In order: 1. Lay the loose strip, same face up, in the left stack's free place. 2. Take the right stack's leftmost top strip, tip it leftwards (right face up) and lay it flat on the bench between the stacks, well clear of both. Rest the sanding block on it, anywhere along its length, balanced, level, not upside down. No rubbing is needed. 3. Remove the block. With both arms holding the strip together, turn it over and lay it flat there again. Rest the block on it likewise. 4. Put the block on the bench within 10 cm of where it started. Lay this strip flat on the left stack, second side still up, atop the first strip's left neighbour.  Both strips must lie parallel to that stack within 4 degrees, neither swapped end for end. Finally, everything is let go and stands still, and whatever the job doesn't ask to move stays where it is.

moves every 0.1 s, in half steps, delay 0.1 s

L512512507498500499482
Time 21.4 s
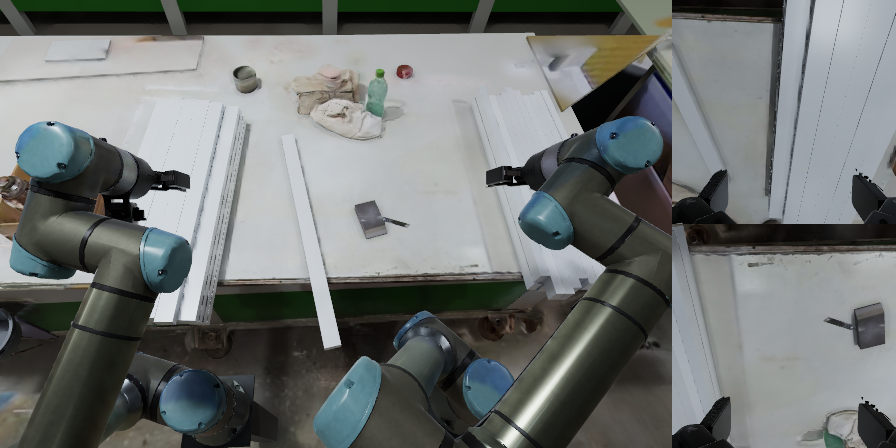C559 R594664374496588547400496499088 L414662368499588548400502495088

L522526514494498499482
L552558531487496499483
L570582544483494499500
L588602554479494497500
L589604556479494497500
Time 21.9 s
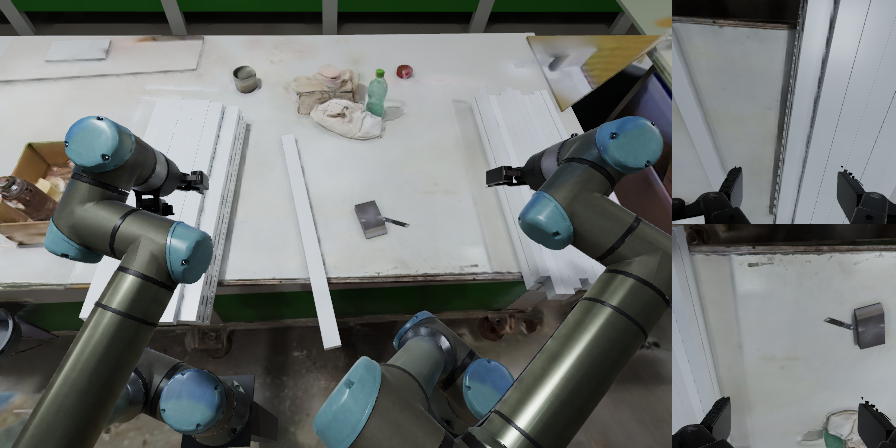C559 R594664374496588547400496499088 L424673374499591541400502492070

L591604555479494497500
L593604556478492499500
L593604556477492498500
L593604556477492498500
L592602558479494497500
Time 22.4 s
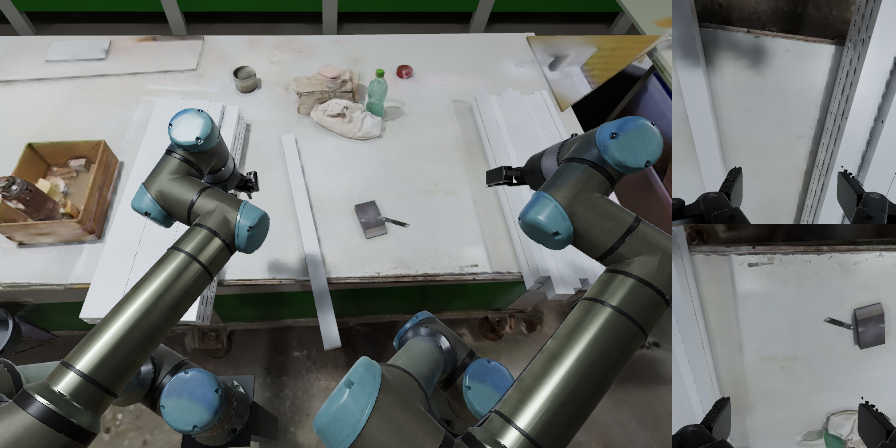C559 R594664374496588547400496499088 L444696386498597524401501486070

L593602556479494497500
L591600557479494497500
L591602555479492497500
L589606552482494496500
L586610548484494497500
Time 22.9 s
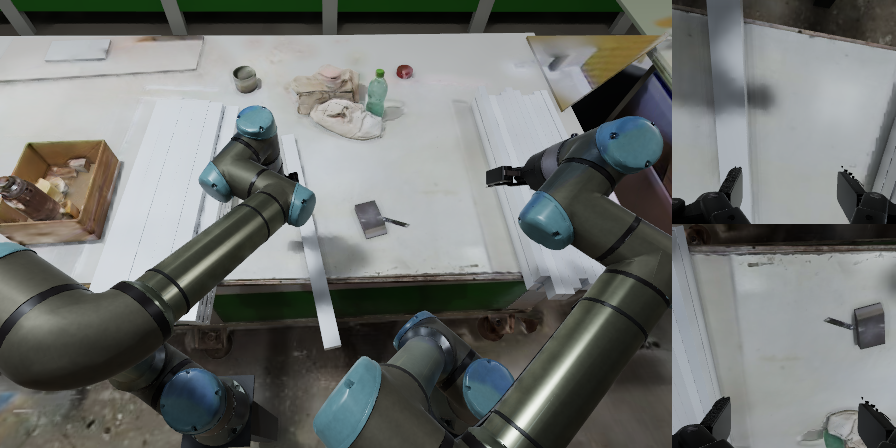C559 R594664374496588547400496499088 L464720399499600508402500481070

L573618538487496499500
L563620532489496500500
L545612517
L535600511
L520568504
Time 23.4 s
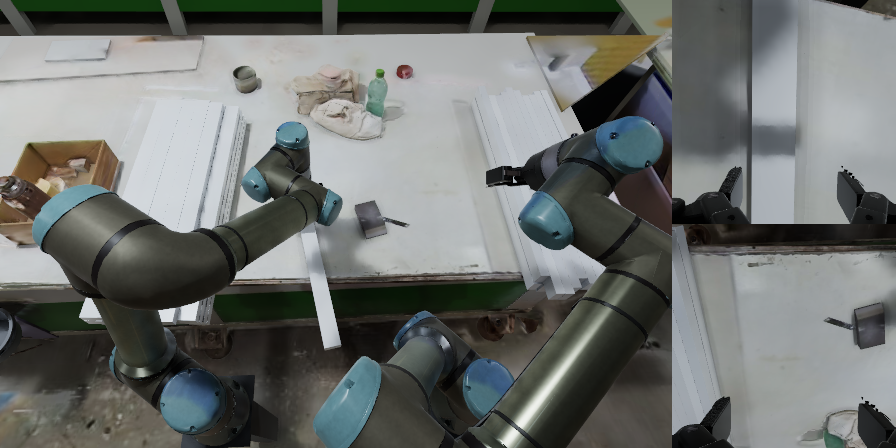C559 R594664374496588547400496499088 L479745406500600499402500478070

L513548501
L504520500
L503510499
hold
hold
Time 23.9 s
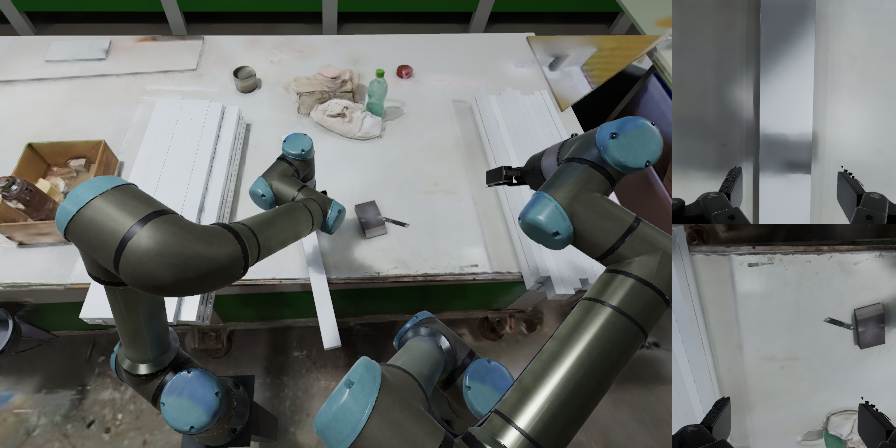C559 R594664374496588547400496499088 L481753407500600499402500478070

L502524501
L504546500
L504558500
L503550499
L500530500
L500516500
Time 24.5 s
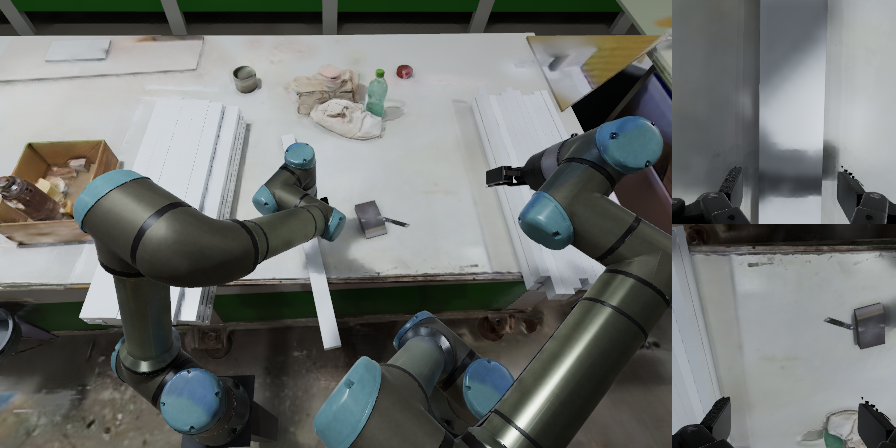C559 R594664374496588547400496499088 L482762407500600499402500478070

L500502500502500501460
L500502500502500501460
L500498500500500500460
L501496503501500498460
L499496502501500498460
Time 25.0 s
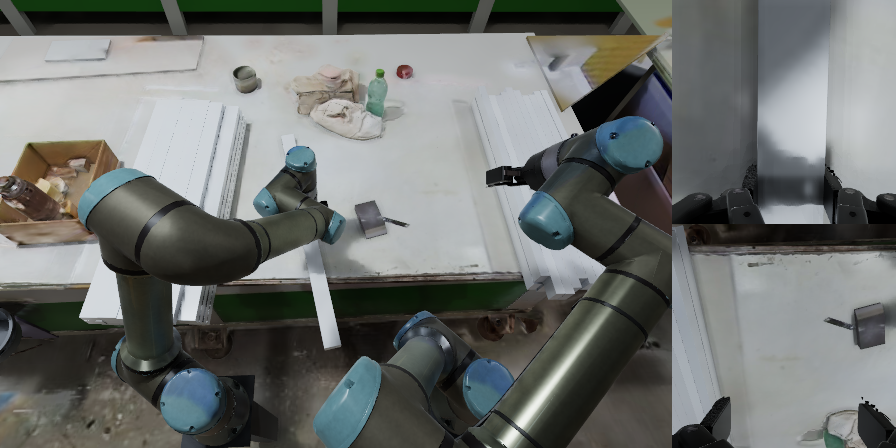C559 R594664374496588547400496499088 L481763406499600500402499478047

L501496503503500499460
L499496502500500500460
L499496502
L499496502
L501496503
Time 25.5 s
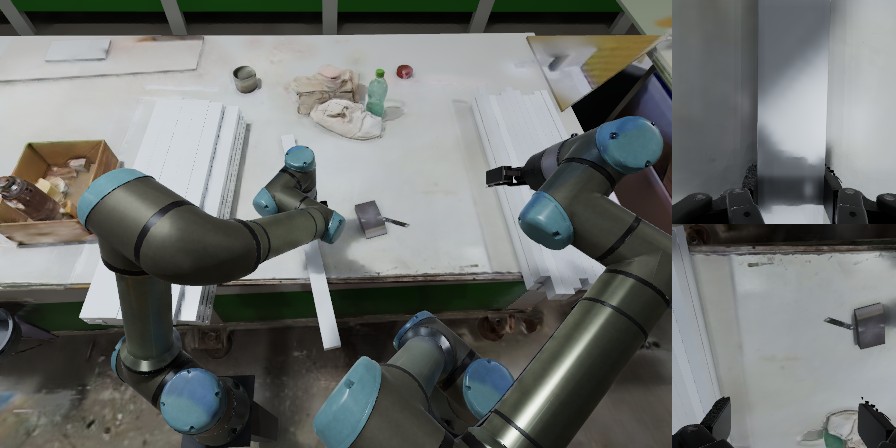C559 R594664374496588547400496499088 L481763406500600500402500478047

L501496503
hold
L501478503
L499458502
L484412506
L467382510
L449362517502502501490
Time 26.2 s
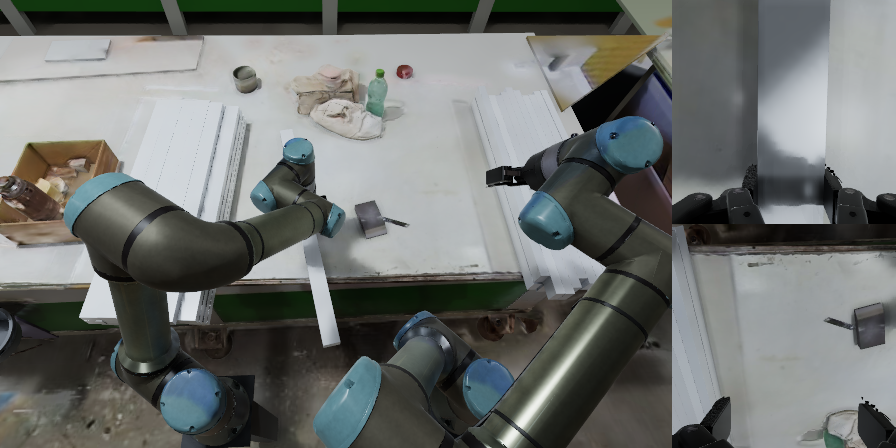C559 R594664374496588547400496499088 L480754407500600499402500478047

L440368517
L417392520500508509490
L402412520498510514490
L374444523497518523490
L362458525498520525490
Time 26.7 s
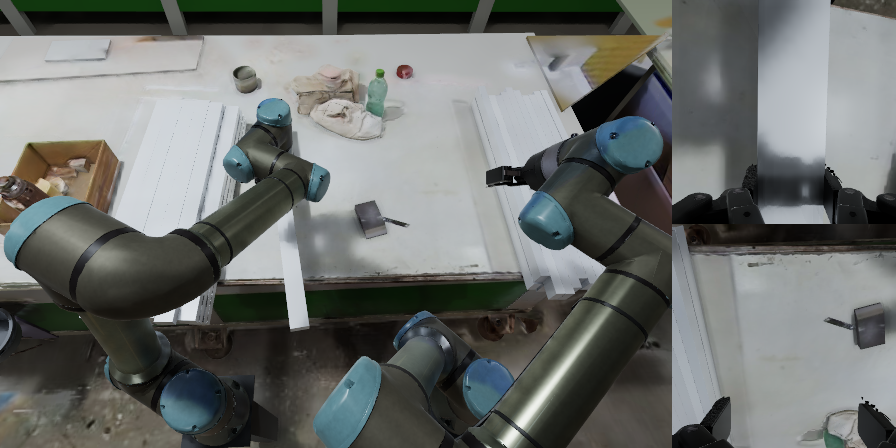C559 R594664374496588547400496499088 L463729411494600499402494483047

L351478526499522528490
L351482526500522526490
L361500522497516521490
L376516520497514516490
L398536514499506508490
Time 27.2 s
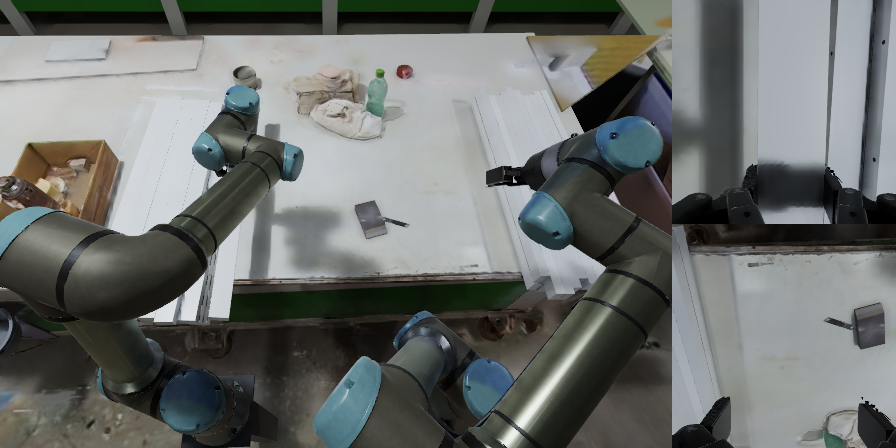C559 R594664374496588547400496499088 L431725416475597500403475499047

L410546511
L439542504
L460532502
L482516501
L491508500
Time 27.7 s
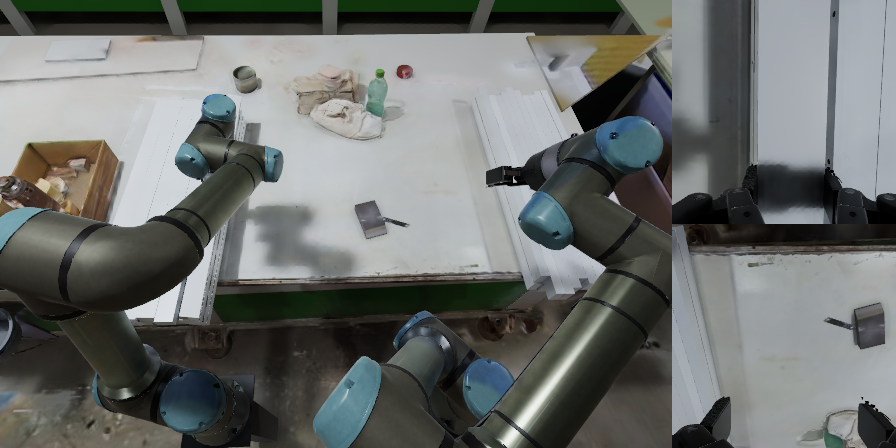C559 R594664374496588547400496499088 L415732418473596500404473501047

hold
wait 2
L492512499
L486522498
L483526499
L487522499
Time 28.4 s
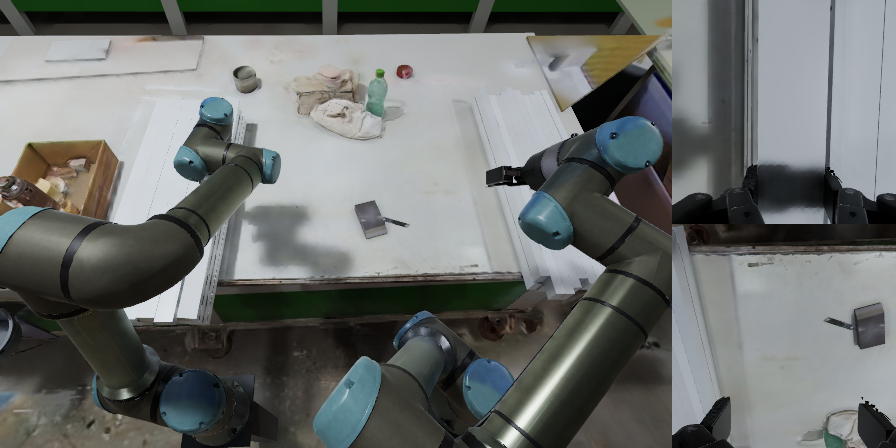C559 R594664374496588547400496499088 L413734418473596500404473501047

L494514499
L496508498
L498504499499500502518
L499502497499500502518
L499502497499500502518
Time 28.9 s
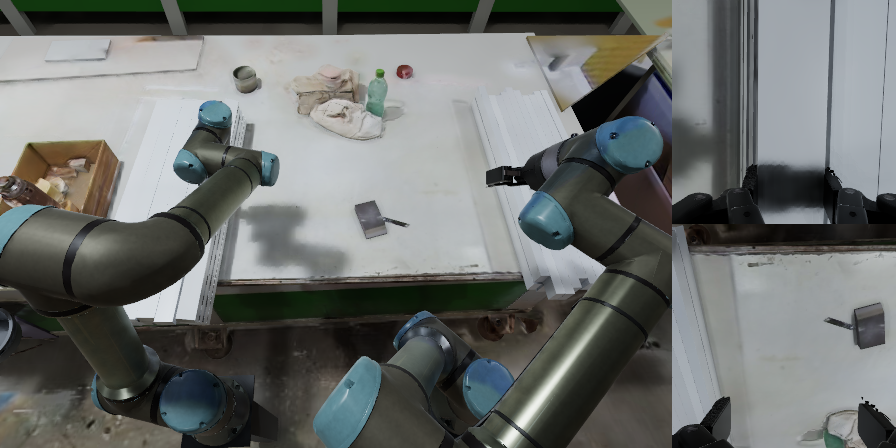C559 R594664374496588547400496499088 L412736419472596500404472501049

L501500498500500500513
hold
hold
hold
R510510513498500499460 L503484499
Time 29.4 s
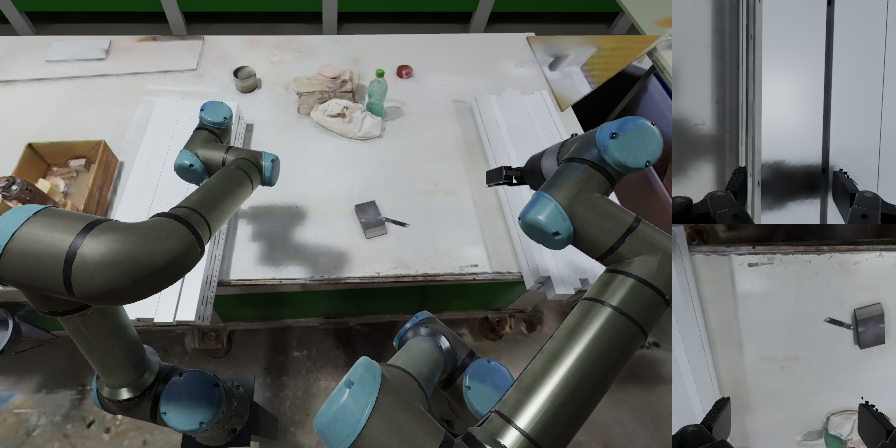C559 R594664374496588547400496499088 L412736418472596500404472501064

R518518528495500498460 L507468499
R541544562488500497460 L515418491501500498506
R554560585482500496460 L520382485503500497506
R569572607480500496468 L516374444510500491506
R570572609478498495478 L512394409516500488500
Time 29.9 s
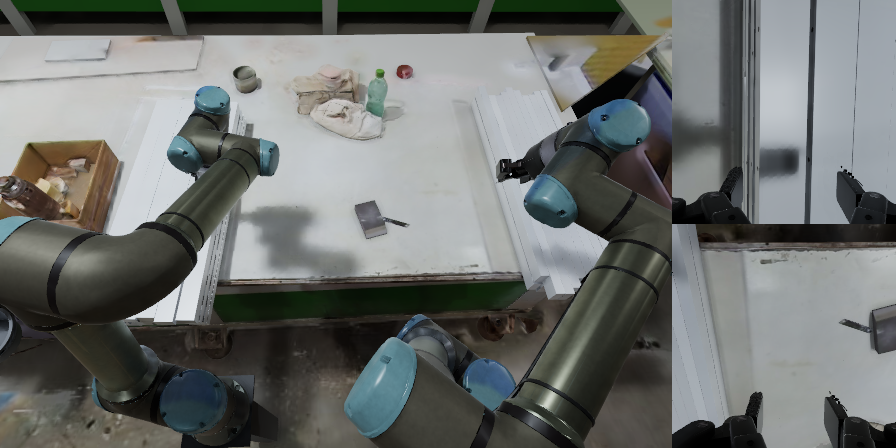C559 R602672385498592540400498499039 L415722416473596501404473500070

R574574611480498496492 L506412372521500483500
R574576611478498495500 L508416368522500484500
R574576611478500495500 L506420363523502482500
R572574610478500495500 L505420365523502482500
R572574610480500496500 L504420366523502482500
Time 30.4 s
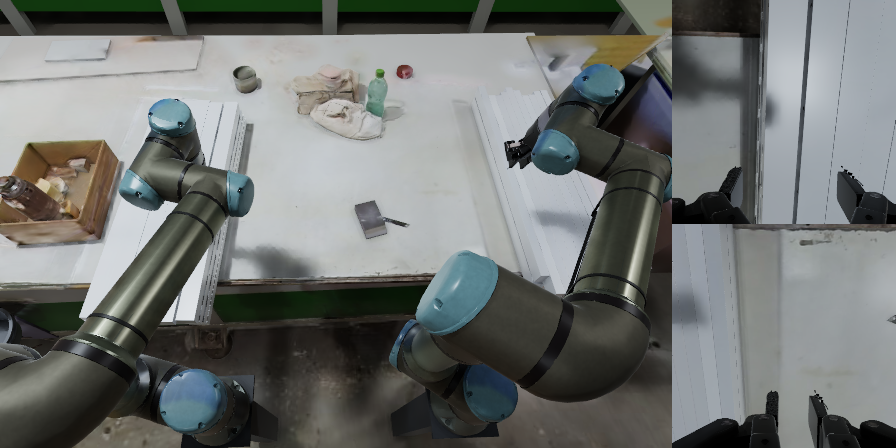C559 R618689410501597524400501499024 L416701389486597517401486498070

R572576610480500496500 L504420366522500484500
R571576612478500495500 L504434386519500486500
R572578610478500495500 L504444401516500488500
R566586603480498496500 L502464435510500491500
R563592595485498495500 L502474455507500494500
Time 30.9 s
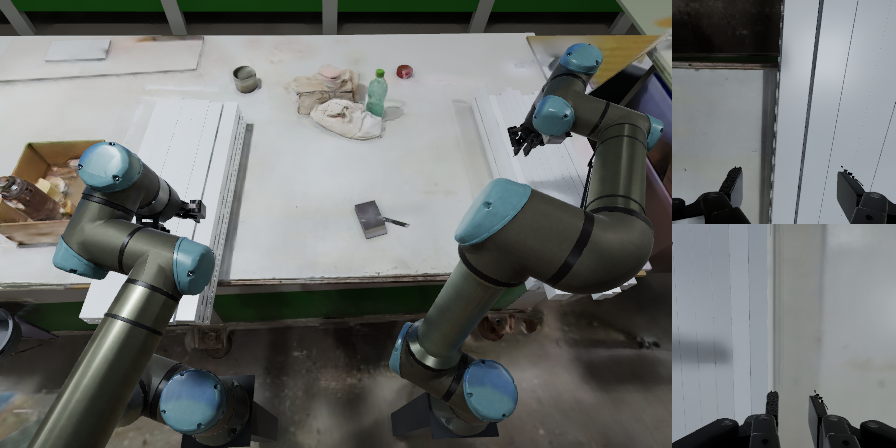C559 R635706435505600508400505498024 L417686363497595532400498497070

R549606578488500497500 L501490483
R541616566492500499500 L501498492
R526612546
R520600535
R509570519
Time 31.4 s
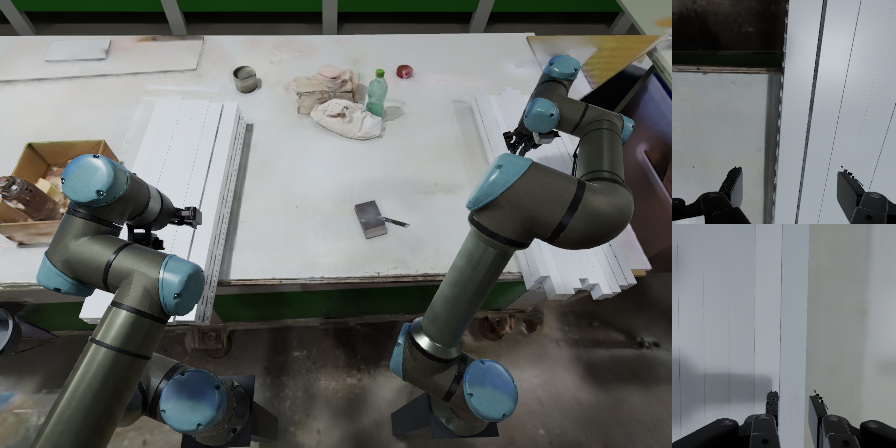C559 R645729450506600500400506497024 L417683359498594534400500497070

R504552511
R500524504
R499512502
hold
hold
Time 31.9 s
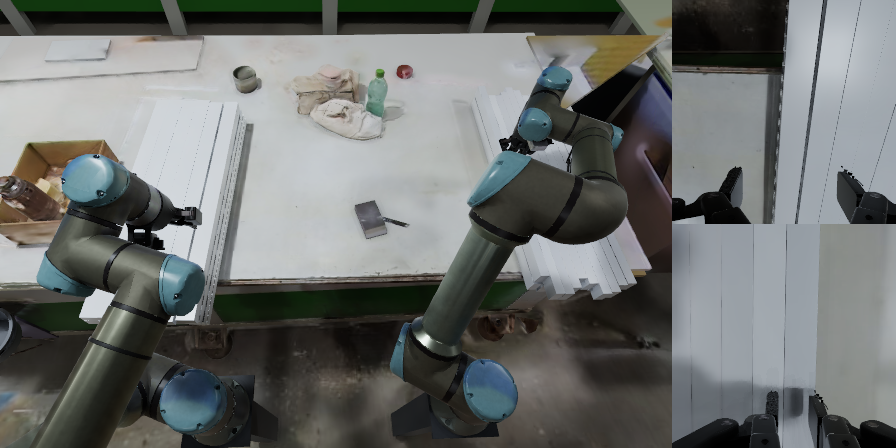C559 R646737452506600500400506497024 L417683359498594534400500497070

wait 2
R500504500
R500506500
R500506500
R500508500
R500508500
R500508500
R500506500
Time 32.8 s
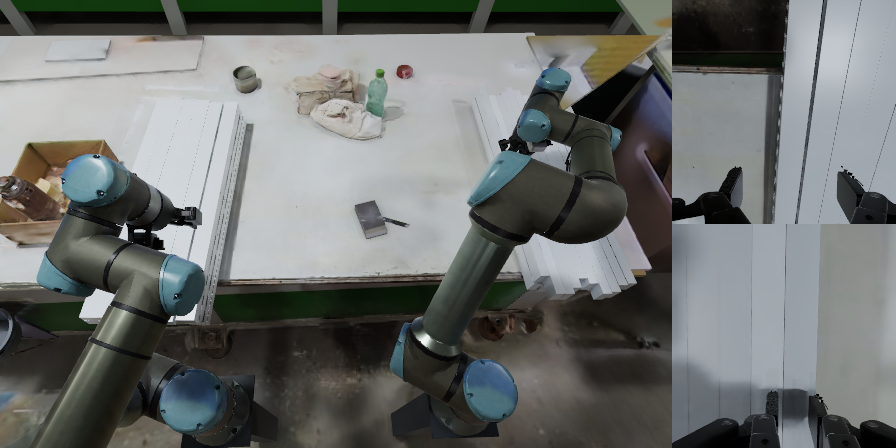C559 R646739452506600500400506497024 L417683359498594534400500497070

R500506500
R500508500
R500508500
R500508500
R500506500
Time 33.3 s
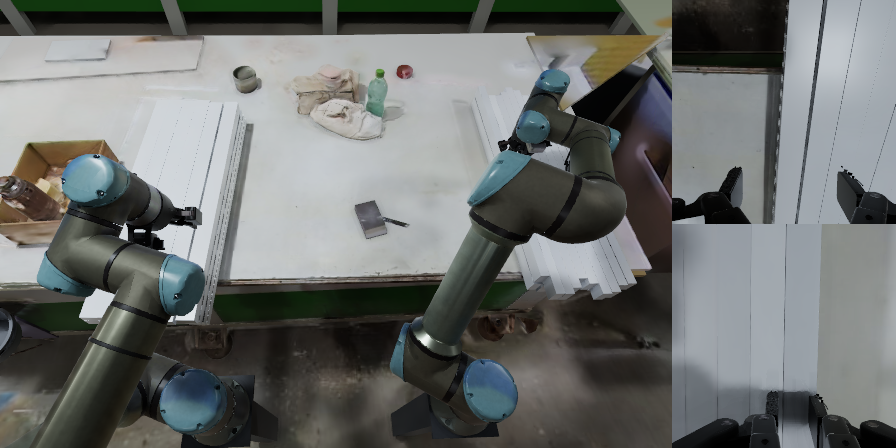C559 R646740452506600500400506497024 L417683359498594534400500497070

R499506497
R499506497
R498506499
R500504500
R500504500
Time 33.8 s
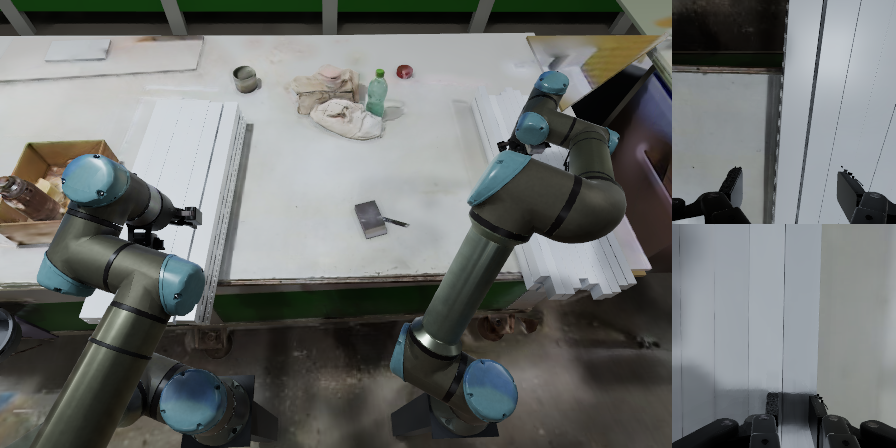C559 R646741452506600500400506497024 L417683359498594534400500497070

R500506500
R500506500
R500500500
hold
hold
R500498500
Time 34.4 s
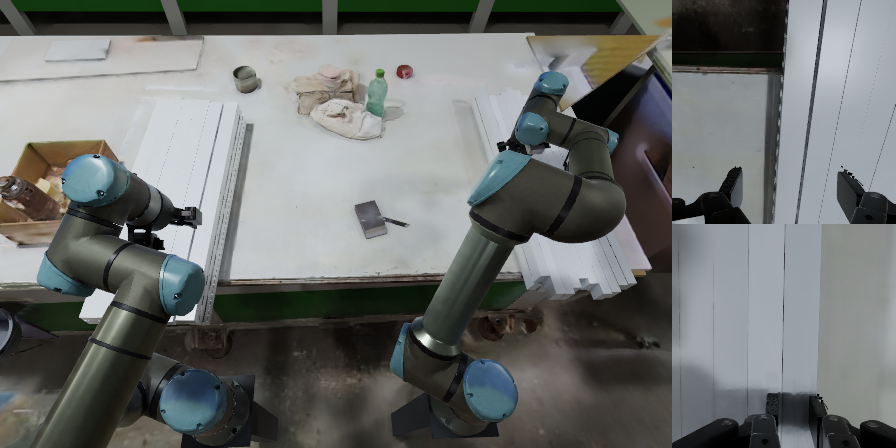C559 R646741452506600500400506497024 L417683359498594534400500497070

hold
R499500502
R501504503
R497504501
R496502500
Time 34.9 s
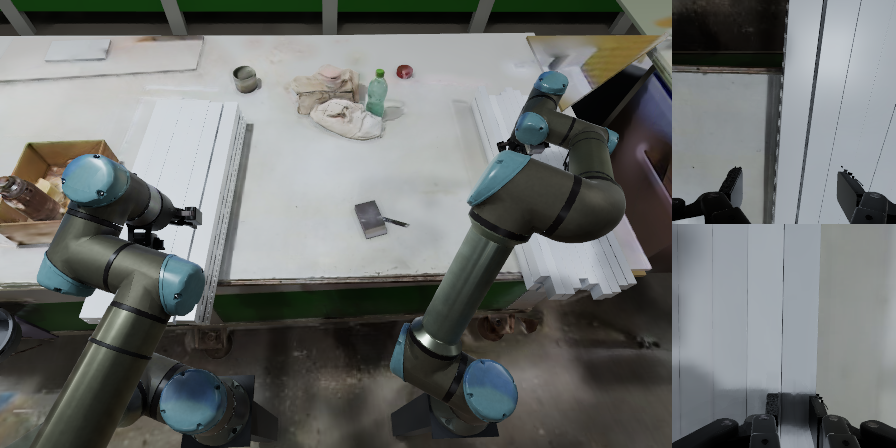C559 R646741452506600500400506497024 L417683359498594534400500497070

R492502499
R492502499
R492502499
R492502499
R492502499
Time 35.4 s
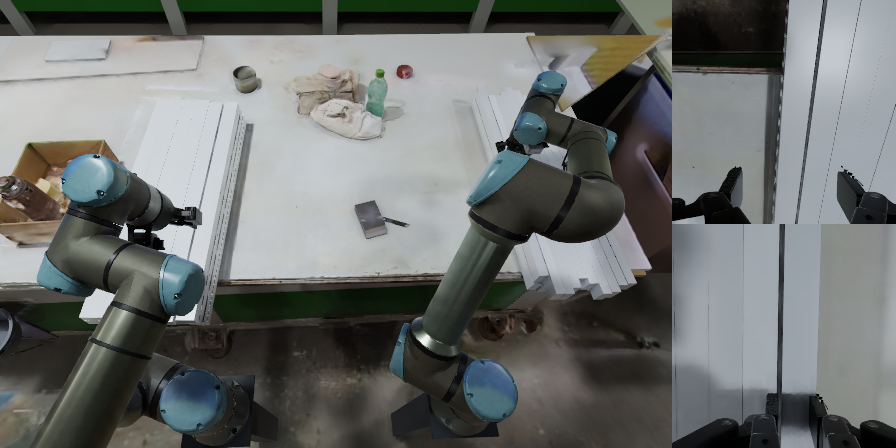C559 R645741453506600500400506497024 L417683359498594534400500497070

R493502497
R493502497
R493502497
R493502497
R495500498
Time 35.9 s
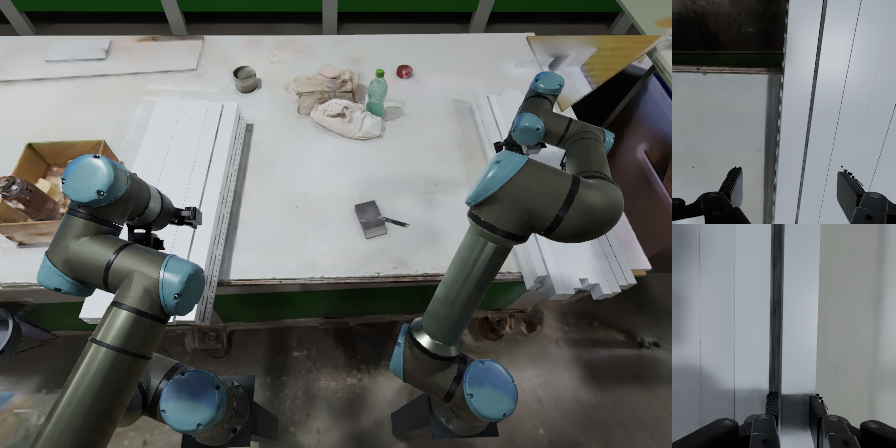C559 R643741453506600500400506497024 L417683359498594534400500497070

R492500499
R494500499
R492500499
R495500498
R495500498
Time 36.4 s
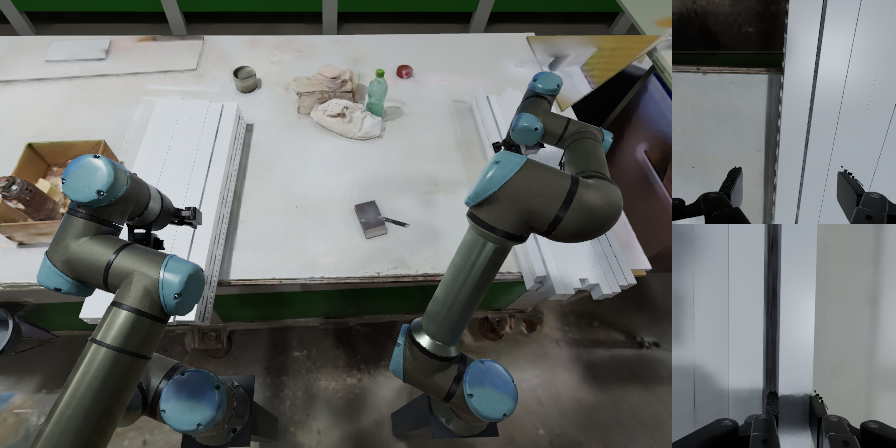C559 R642742452506600500400506497024 L417683359498594534400500497070

hold
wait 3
R498496499
R498496499
R498496499
R497496501
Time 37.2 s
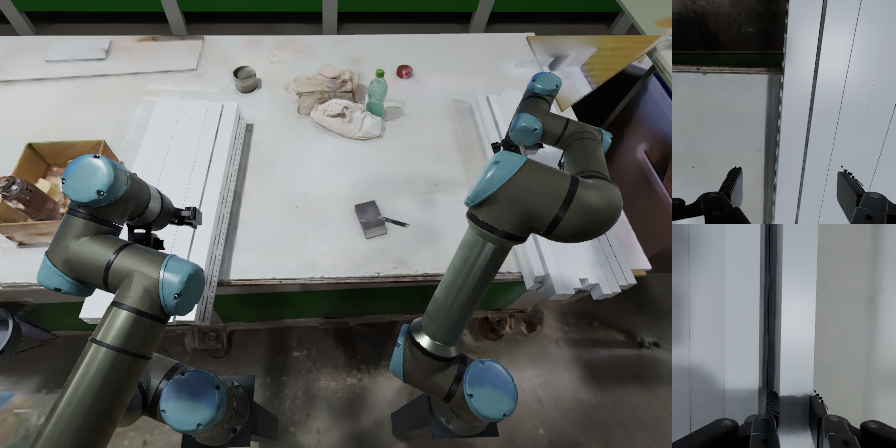C559 R642742452506600500400506497024 L417683359498594534400500497070

R496496500500500500508
R496496500500500500508
R496496500503500499508
hold
hold
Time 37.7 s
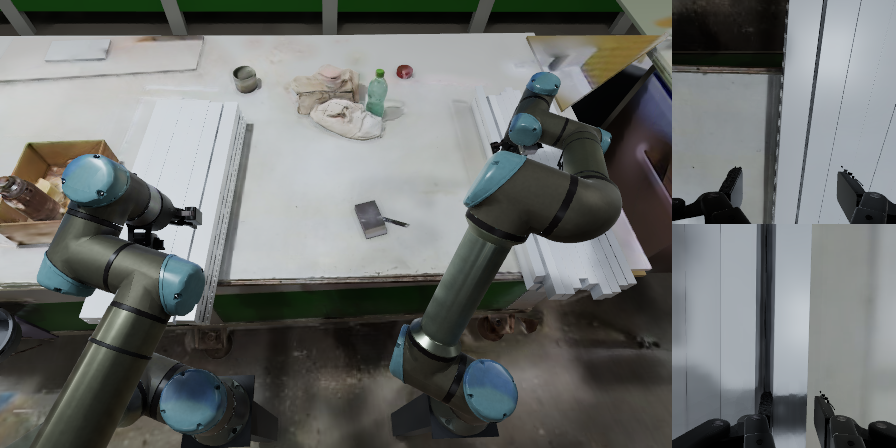C559 R641742452506600500400506497032 L417683359498594534400500497070

hold
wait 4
R500504500499500497500
R502508501498500495500
R500512500497500486500
R501516498498500479500
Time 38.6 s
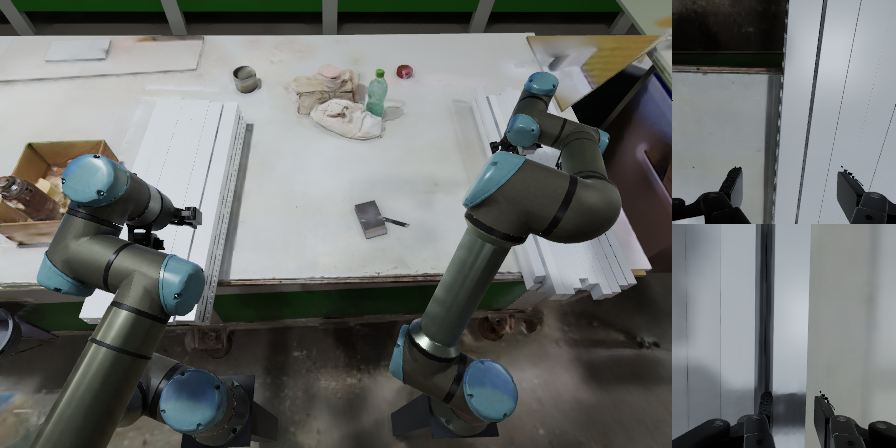C559 R641741452509600501400509497032 L417683359498594534400500497070

R499520497499500471500
R501516498501500468500
R500514500502500466500
R500512500501500468500
R502512501499500471500
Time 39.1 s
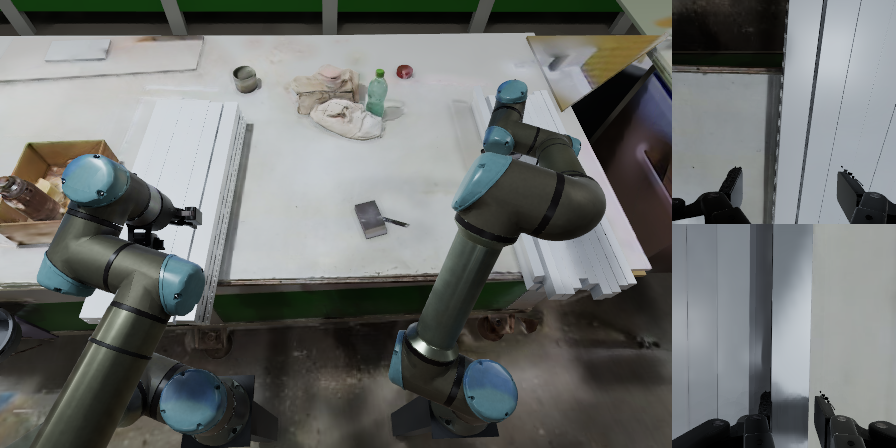C559 R641745452531595501405531497032 L417683359498594534400500497070

R503514499500500474500
R501514498500500480500
R501512498499500487500
R500510500498500495468
R501508498499500497468
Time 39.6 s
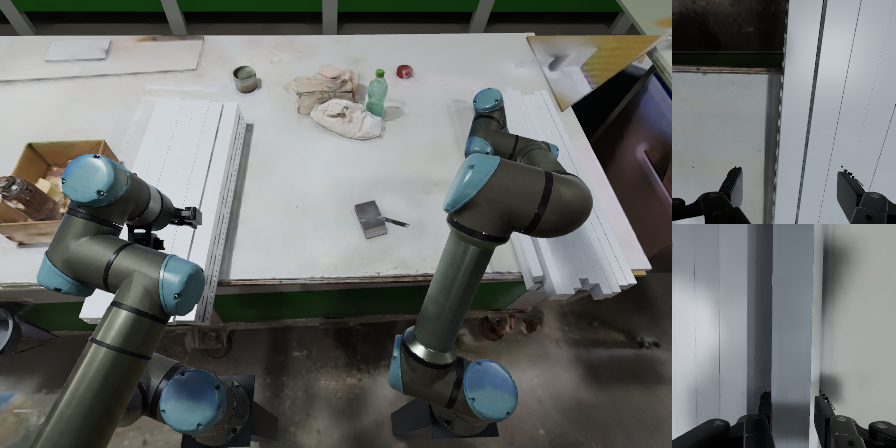C559 R641746452546589502411546497032 L417683359498594534400500497070

R501506498500500500469
R501506498500500500475
R501506498497500501475
R501506498497500501475
R501506498
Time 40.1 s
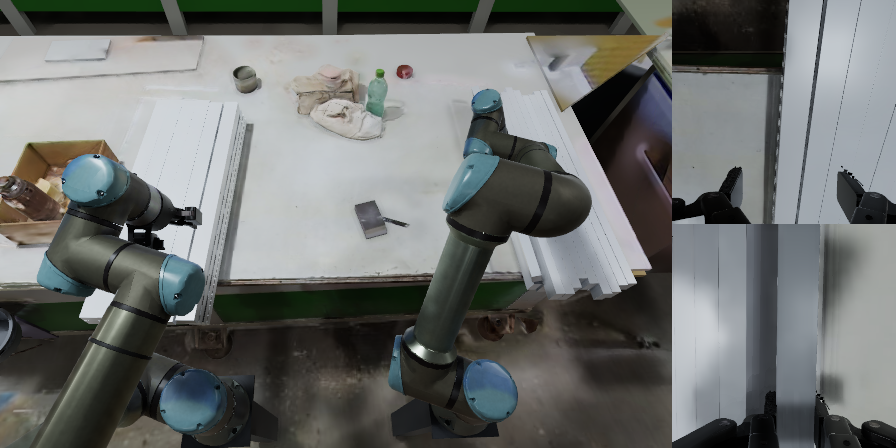C559 R641746452547588502412547497026 L417683359498594534400500497070

R500506500
R500506500
R500506500
R496492498
R489478500
R478454495
R474434495
R454410475
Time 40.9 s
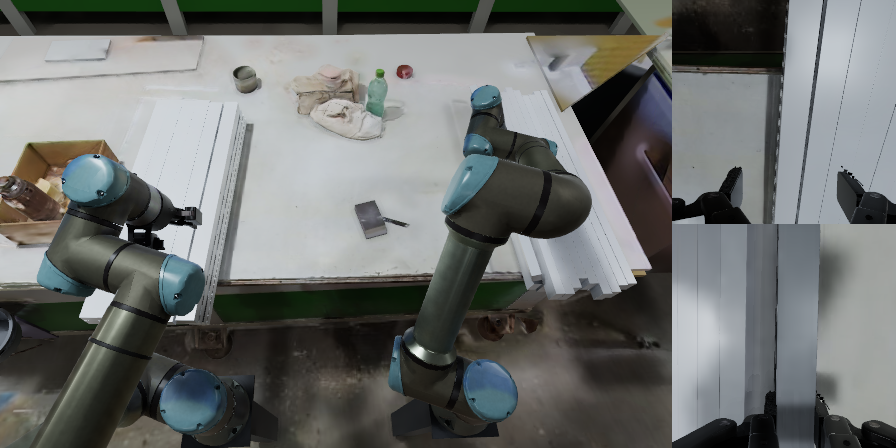C559 R638742452546589500411546497026 L417683359498594534400500497070

R437396459
R412404437
R402428431
R385460423
R381474424
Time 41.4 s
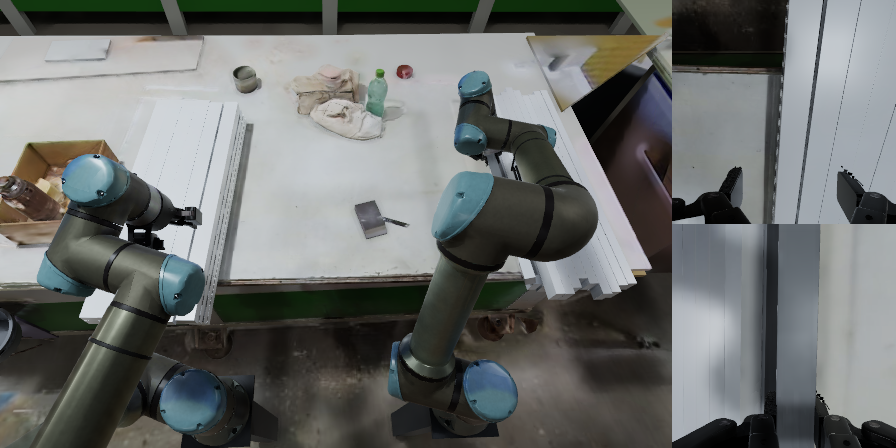C559 R621724440546589501412546497026 L417683359498594534400500497070

R374488419
R376488419
R373492420
R372492422
R373496427502500496490
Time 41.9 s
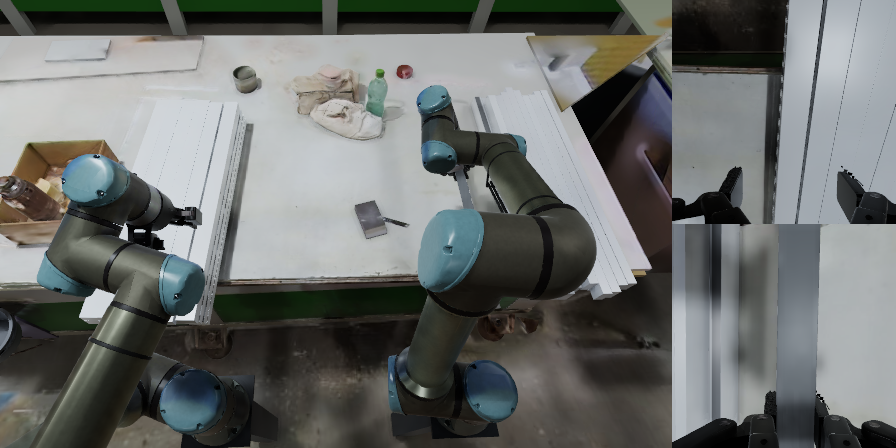C559 R593722422547589501412547497026 L417683359498594534400500497070

R372498429501500494490
R369506434502500490490
R368510438501500487490
R367518444503500484490
R365522450500500480490
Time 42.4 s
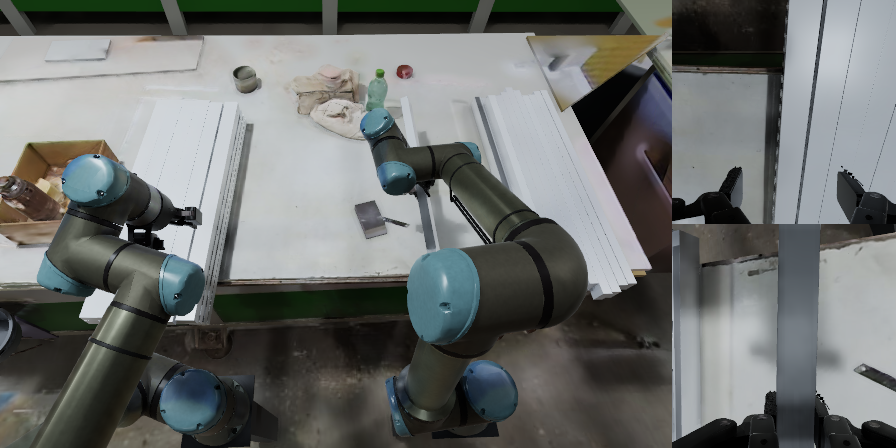C559 R563723407552585501415552497026 L417683359498594534400500497070

R364528458502500477490
R362530461502500477490
R362534461502500475490
R360534461500500474490
R367538464500500476490
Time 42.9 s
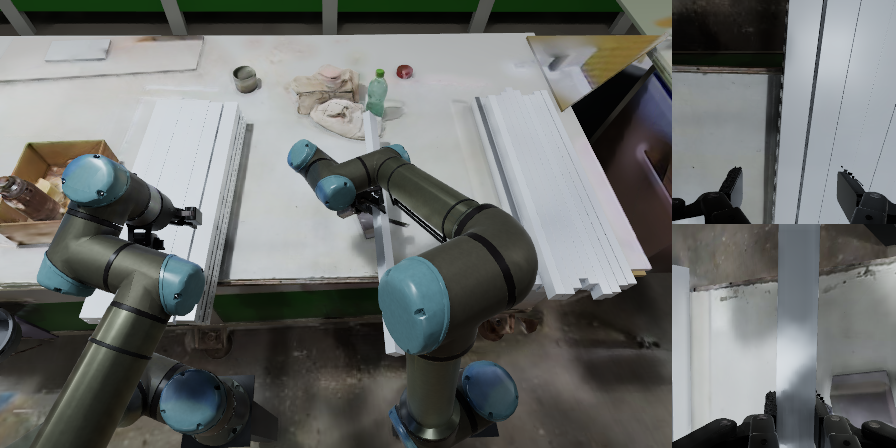C559 R532730397566575502425566498026 L417683359498594534400500497070

R375544467501500478490
R398562473501500483490
R416576476501500487490
R448588484501500494490
R464590487
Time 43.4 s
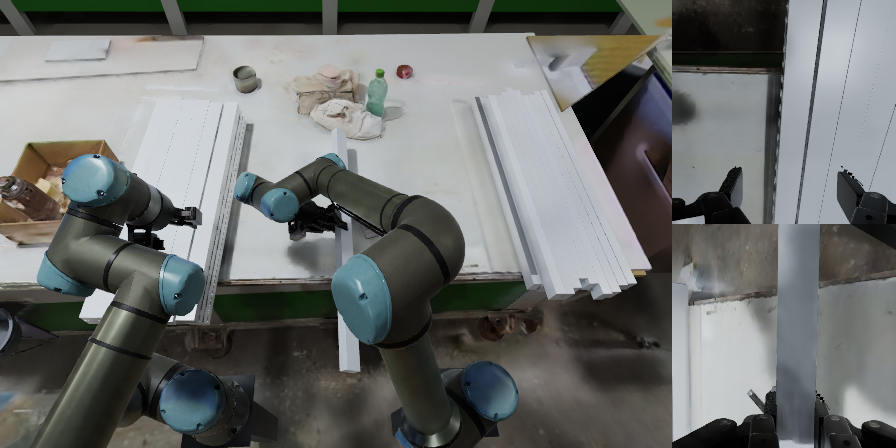C559 R508743390576565502435576498026 L417683359498594534400500497070

R484568493
R490548493
R496520498
R498512499
hold
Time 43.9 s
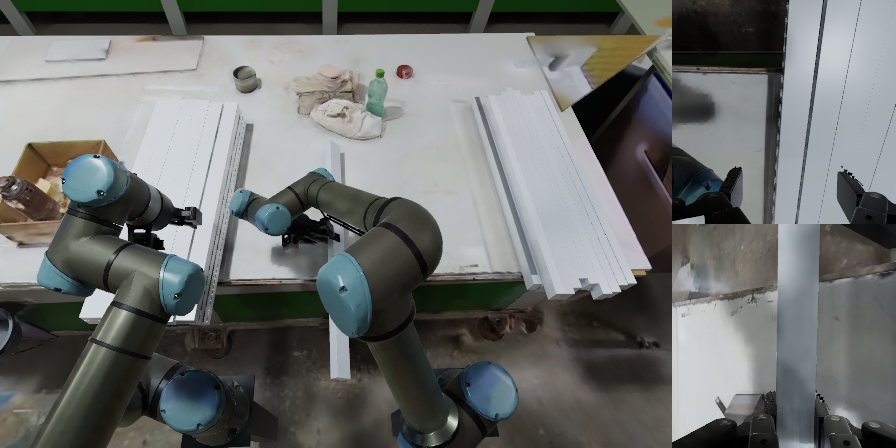C559 R504754388576565502436576498026 L417683359498594534400500497070

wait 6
R500510500
R500520500
R500526500
R500522500
R500512500
R501506498
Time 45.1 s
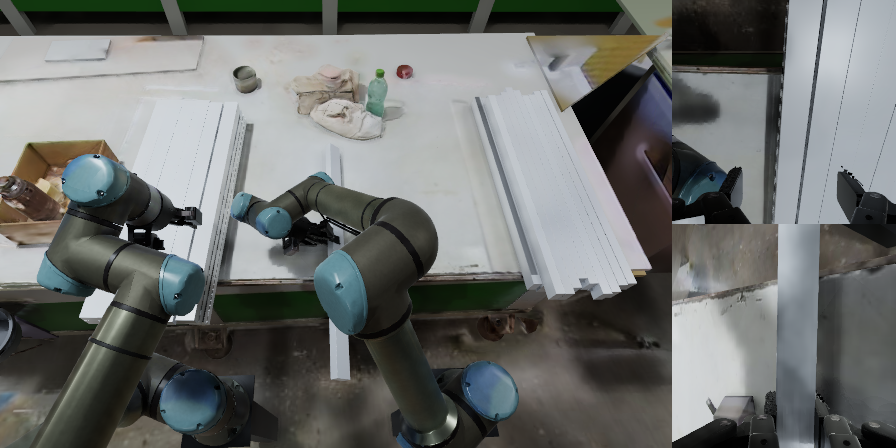C559 R504759388576564502436576498026 L417683359498594534400500497070

R501500498500498500514
R500500500500498500509
R500498500500500500509
hold
hold
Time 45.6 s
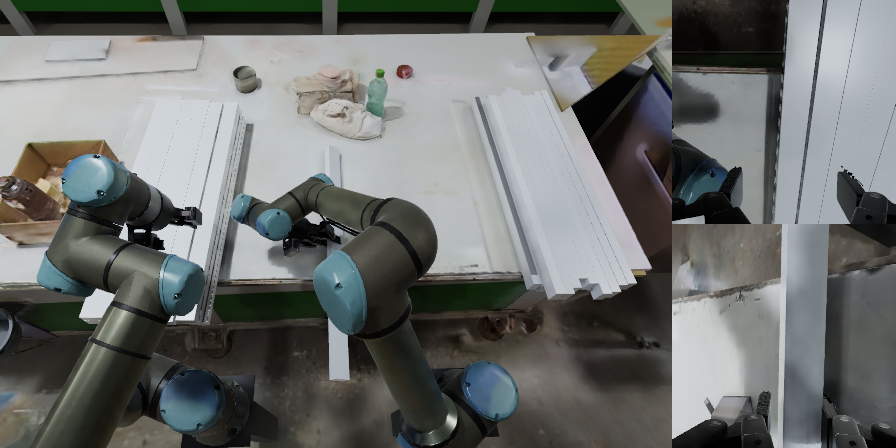C559 R504759388577564502436577498035 L417683359498594534400500497070

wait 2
R496500500
R489500500
R482500501
R477502498
R470502498
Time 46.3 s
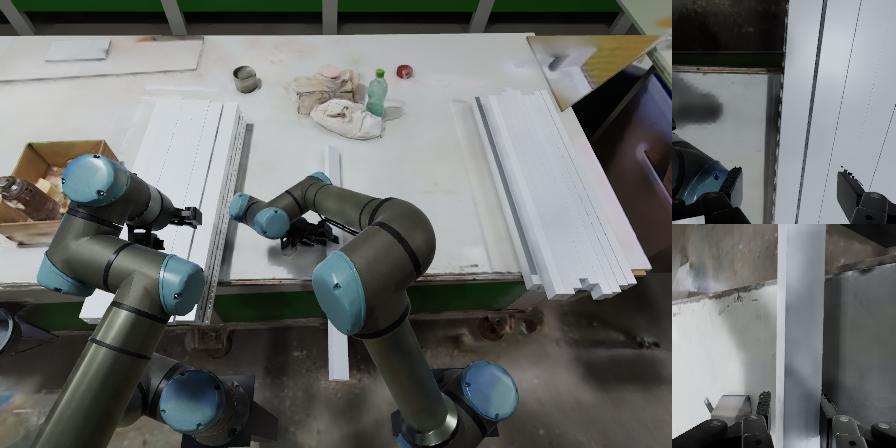C559 R502759388576564502436577498035 L417683359498594534400500497070

R467502496
R464486497
R464472497
R470440498
R475422498
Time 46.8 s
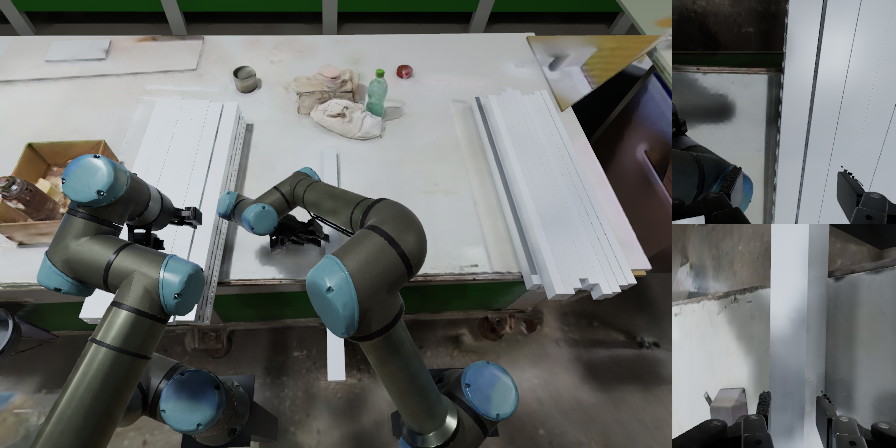C559 R495755388577564502436577498035 L417683359498594534400500497070

R510416513497492521540
R537426529494486543540
R579454550490480563540
R591476562487480571540
R606500566488478573528
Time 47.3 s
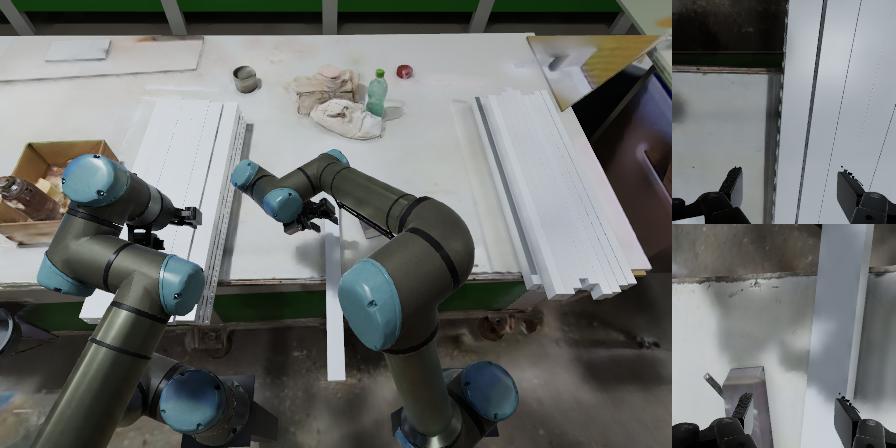C559 R501741394556583504418556489066 L417683359498594534400500497070

R607504569487478575515
R605518565490480568500
R600526566491480561500
R580544551494488539500
R566554540497492523500
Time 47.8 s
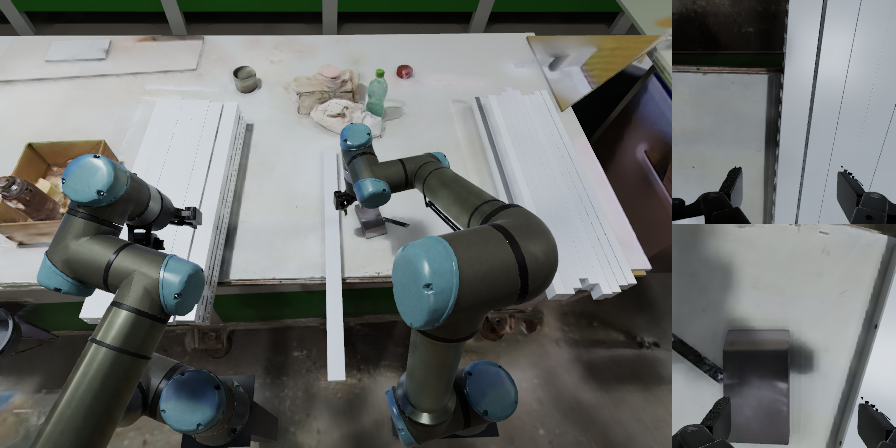C559 R525745409506600501404506472088 L417683359498594534400500497070

R536550522498498505500
R527540514
R509520504
R505510502
R501504498
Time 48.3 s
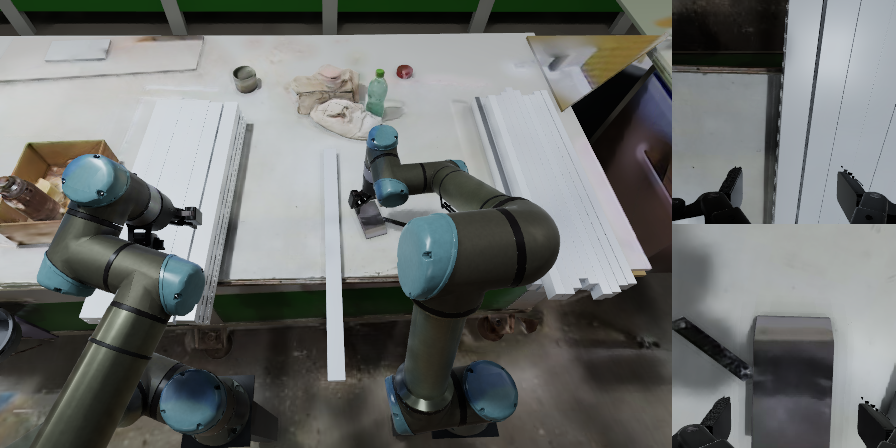C559 R532752414500600500405500470088 L417683359498594534400500497070

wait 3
R502518496
R501536494500502500500
R501552494
R502556496
R501550498
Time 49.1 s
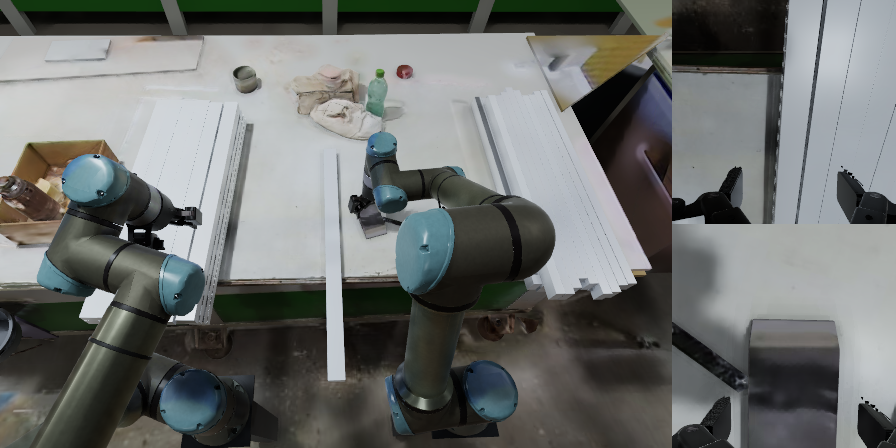C559 R532759413500600500404500470088 L417683359498594534400500497070

R501540498
R500522500
R500512500
R500504500500500500460
R500500500500500500460
